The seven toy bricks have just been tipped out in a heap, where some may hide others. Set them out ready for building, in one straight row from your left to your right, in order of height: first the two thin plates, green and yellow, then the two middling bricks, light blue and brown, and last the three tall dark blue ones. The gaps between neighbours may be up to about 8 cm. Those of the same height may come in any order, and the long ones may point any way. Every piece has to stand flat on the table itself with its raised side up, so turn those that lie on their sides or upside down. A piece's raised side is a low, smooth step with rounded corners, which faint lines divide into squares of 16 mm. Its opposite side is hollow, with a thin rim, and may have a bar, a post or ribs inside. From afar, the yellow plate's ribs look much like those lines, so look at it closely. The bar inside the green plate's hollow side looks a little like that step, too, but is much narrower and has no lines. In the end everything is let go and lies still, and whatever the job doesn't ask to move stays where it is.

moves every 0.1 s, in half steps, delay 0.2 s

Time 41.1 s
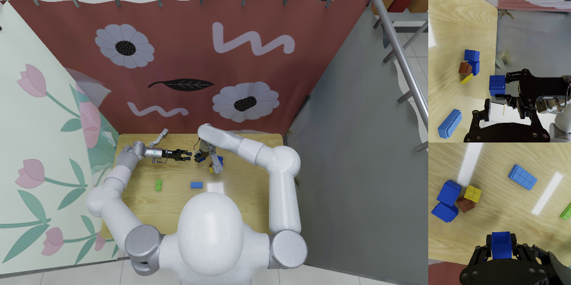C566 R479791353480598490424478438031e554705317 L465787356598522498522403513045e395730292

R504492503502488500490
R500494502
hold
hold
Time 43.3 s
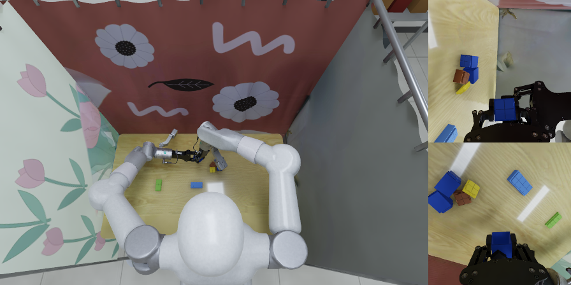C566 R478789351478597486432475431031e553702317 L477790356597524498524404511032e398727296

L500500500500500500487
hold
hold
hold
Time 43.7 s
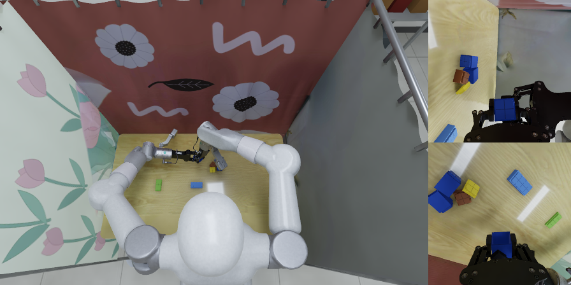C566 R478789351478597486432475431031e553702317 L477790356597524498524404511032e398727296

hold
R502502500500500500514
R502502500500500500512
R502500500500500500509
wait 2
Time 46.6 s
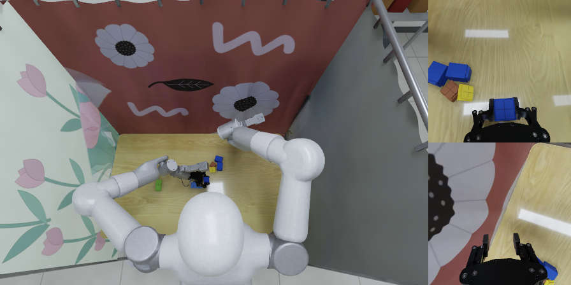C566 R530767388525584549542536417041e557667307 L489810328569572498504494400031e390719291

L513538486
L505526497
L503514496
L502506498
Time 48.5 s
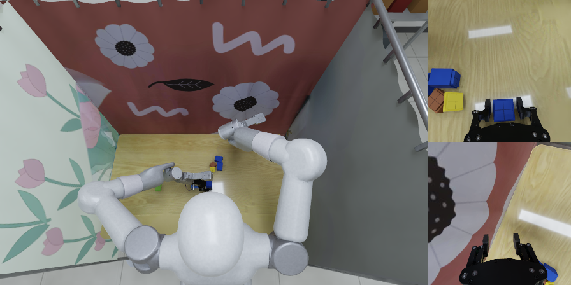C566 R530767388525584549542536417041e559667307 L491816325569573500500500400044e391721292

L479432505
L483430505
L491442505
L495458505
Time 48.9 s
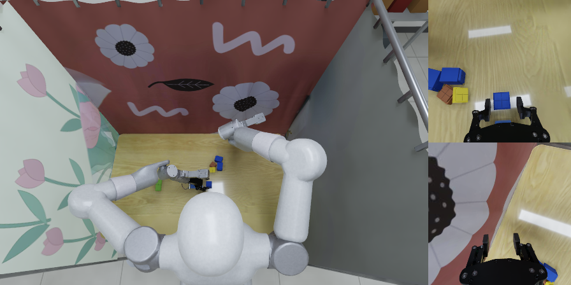C566 R530767388525584549542536417041e559667307 L487805325568573499500499400044e386716288

L499478504
L499490504
hold
hold
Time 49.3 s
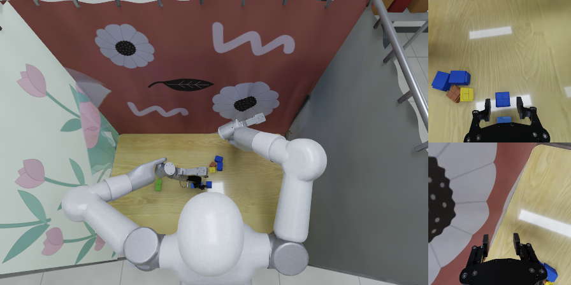C566 R530767388525584549542536417041e559667307 L486800325569573500500500400044e384713287

hold
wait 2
R500486500 L487496508500494500500
R500472500 L471492513502486498500
R500444502 L440486531503472496500
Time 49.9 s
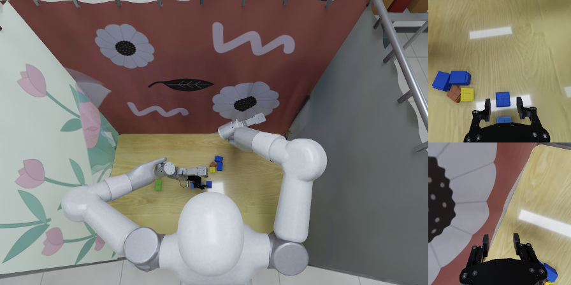C566 R530767387525584548542535416041e559666306 L485799326569573500501499400044e383712284

R500428500 L416482539503460496500
R499434504 L399480548503454496500
R497450504 L397478546503452494500
R500474502 L394478549503452494500
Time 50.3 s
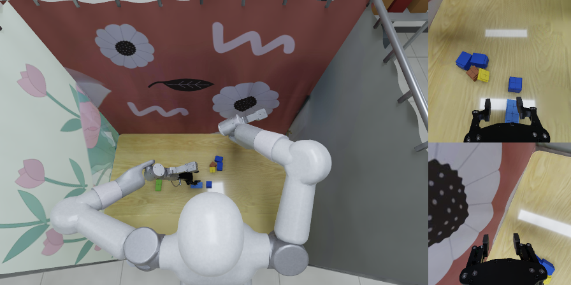C566 R530755387525584548542535416041e559662304 L470796333568571519526501404044e377710273

R499488504 L395480545503452494500
L392478549503452494500
L393480545503452494500
L397480546503454494500
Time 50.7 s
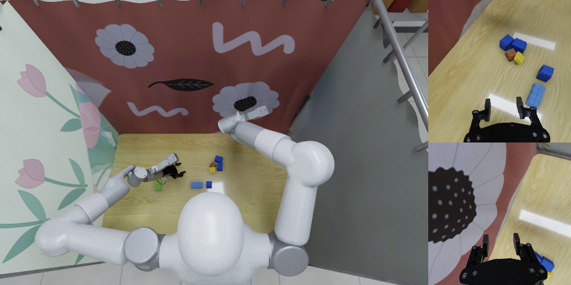C566 R530752387525584548542536417041e559660302 L452792342561568541554501416044e372707260

L402482542503456496500
L428486533502468498500
L452492520500478498500
L476496510500490498500
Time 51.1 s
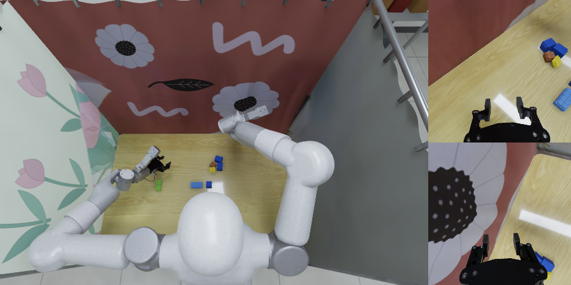C566 R530752388525584548542536417041e559660302 L431787352547565560579500439044e370705251

L489498504
hold
hold
hold
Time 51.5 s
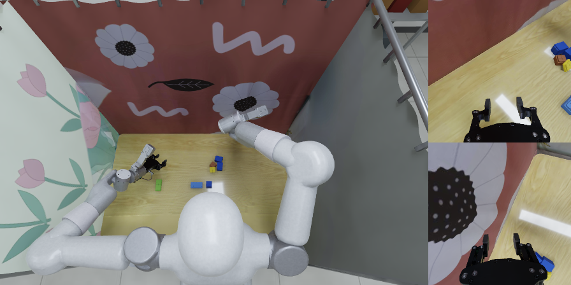C566 R530752388525584548542536417041e559660302 L428787353545564562582499442044e370705249

R496502497e502500500
R488514488495498505500e502504502
R474532475490498511500e505510507
R458550461483498515500e506518513
R442564448478498521500e507526517
R430572434474496524500e509530520
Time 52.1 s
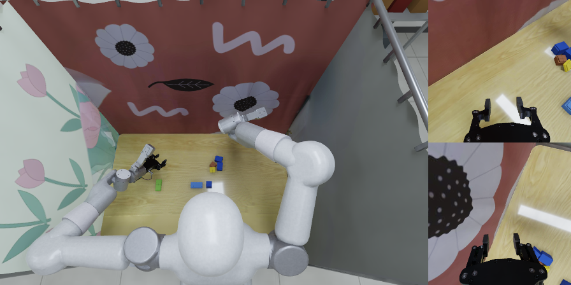C566 R525757384519588544540534415041e560661303 L428787353544564562582499442044e370705249

R418578419471496530500e511536522
R404576405466498535500e514542523
R394572393461500538500e514548525
R384562381459500542500e516554525
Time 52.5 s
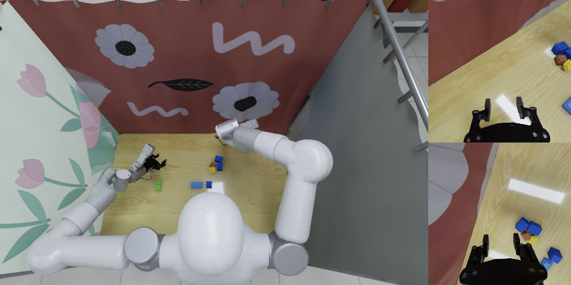C566 R508771369498597525536524410041e562668307 L428787353544564562582499442044e370705249

R377548372456502545500e518560523
R371528365453504549500e521566522
R369506364451508553500e521570520
R370482369446510554500e522574516
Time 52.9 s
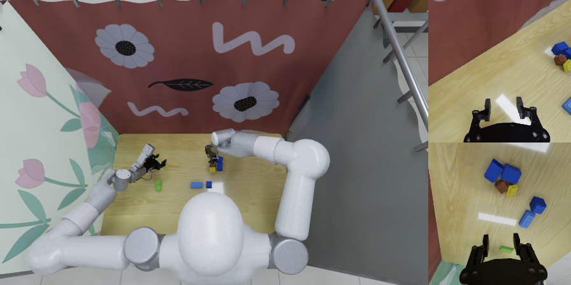C566 R483779344467594496529506404041e566679311 L428787353545564562582499442044e370705249

R374456380444514554500e522578514
R380432393444518556500e525582508
R391412411442522557500e528586503
R407394436438526555500e529588499
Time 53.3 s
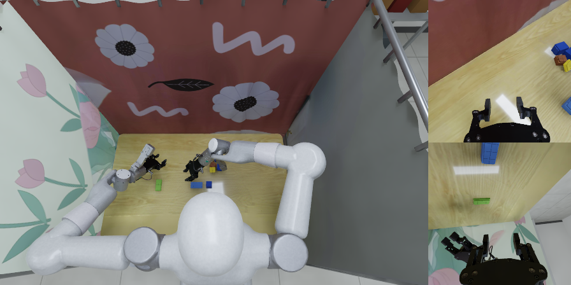C566 R456770321432567470521479405041e570693314 L428787353545564563582499442044e370705249

R425382463436530554500e528588492
R444376493435532552500e529588487
R466380521433536550500e528590478
R486388550431538547500e529588472
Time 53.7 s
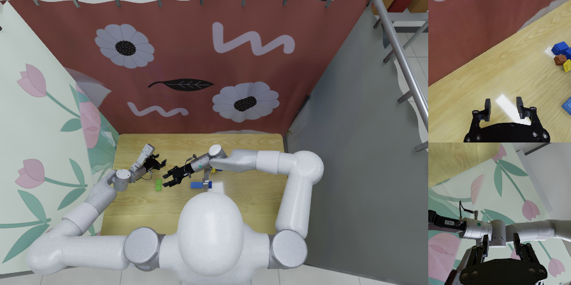C566 R440745313407519468517446418041e576710312 L428787353545564563582499442044e370705249

R508404572430538543500e528586466
R529422594429540539500e529584460
R549446606427540536500e530580454
R566474614427540534500e529576450
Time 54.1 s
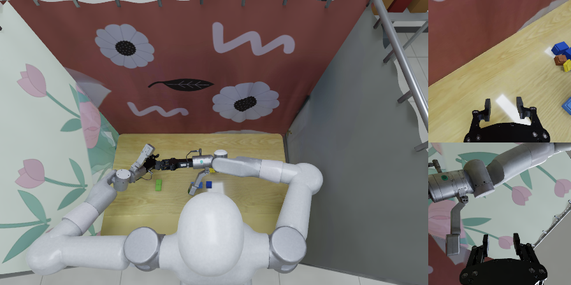C566 R440723329402479498519417447041e581726306 L428787353545564563582499442044e370705249

R580502617426538530500e527570446
R589528612426536528500e528566442
R596552603427534526500e527560438
R600574592427530524500e527554436
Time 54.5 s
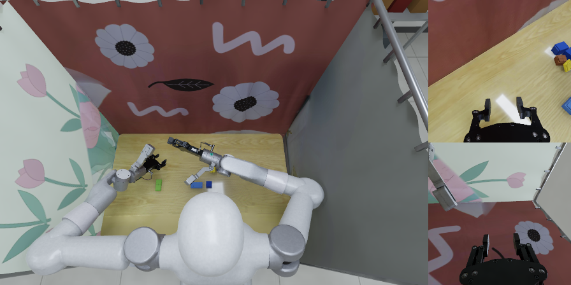C566 R456720354414467540531406488041e587740296 L428787353545564563582499442044e370705249

R603590576430528521500e525548433
R600602557432526519500e526542431
R597610539432524519500e524536431
R592614521434520519500e523530433
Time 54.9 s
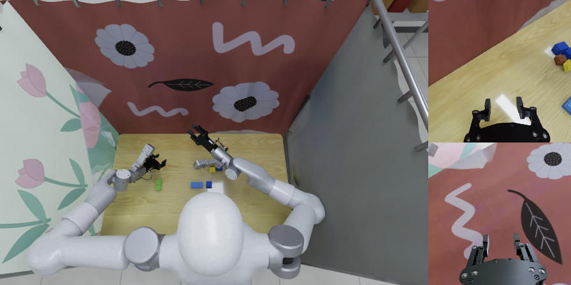C566 R476737371430483569547416527041e592749284 L428787353545564563582499442044e370705249

R584614506438518518500e523524435
R576612492442516517500e521518437
R568604479446512517500e520514439
R560596469449510516500e518510442
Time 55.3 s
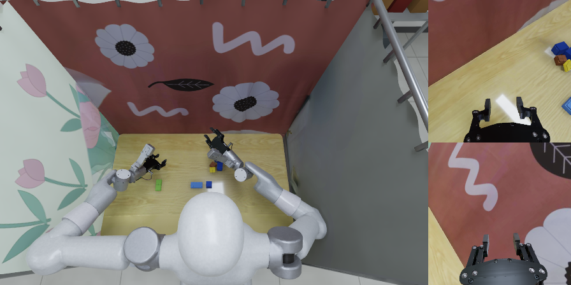C566 R494759374441509580562442553041e596754272 L428787353545564563582499442044e370705249

R553588464453510514500e517508446
R543576461457508515500e514504450
R538568458461506514500e514502454
R532556457465506512500e513500460
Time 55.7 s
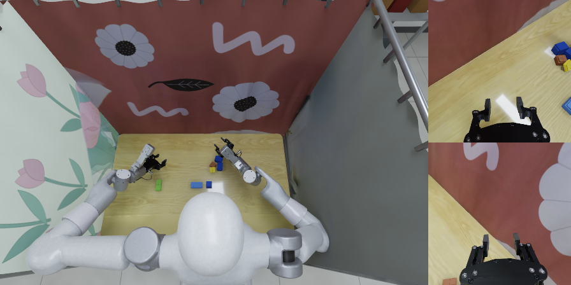C566 R505777368444530577571470564041e600756261 L428787353545564563582499442044e370705249

R525548458470504511500e512498464
R520538463476502510500e509496469
R517530468480502509500e508496475
R513522474483502507500e505498481
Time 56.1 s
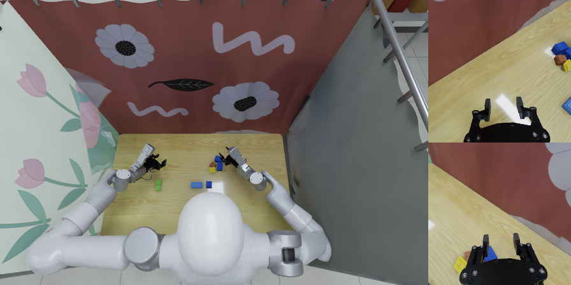C566 R510787360443542571575490566041e602756254 L428787353545564563582499442044e370705249

R507514481489502504500e504498487
R502508488493502503500e501500492
R499502494e501500496
hold
